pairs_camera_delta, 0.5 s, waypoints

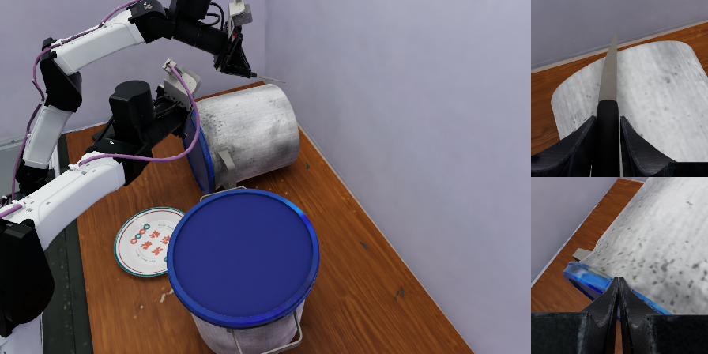R -170 -158 818, 43 -59 69, 82 57 -3, 0. L -44 -267 895, 88 24 41, 10 75 -65, 17. Camera 786, 0 -66 -75

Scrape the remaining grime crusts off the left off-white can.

R: position x=-8 y=-16 z=-15 rotation rx=-1.8 ry=+0.5 rz=+0.4 | L: position x=-22 y=-14 z=-38 rotation rx=+0.5 ry=+1.4 rz=-1.2 grip=-17
